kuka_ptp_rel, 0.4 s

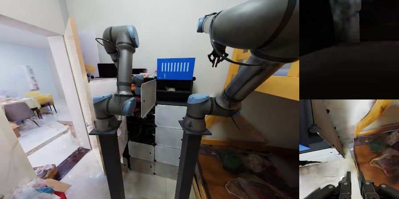R joints -106 -51 -107 -94 89 5, 224 -518 427, 31 -13 -94, -37 -93 0, 16. L joints -101 -106 -121 -131 -77 -1, 599 -7 202, 92 -39 1, 39 92 0, 72. Camera -562 6 387, 95 0 -30, 0 -100 0

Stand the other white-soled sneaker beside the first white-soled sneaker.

R: GRIP(15.9)
L: PTP_REL {A1 -0.24, A2 0.80, A3 -0.26, A4 -0.44, A5 -0.14, A6 -0.29}
L: GRIP(22.5)
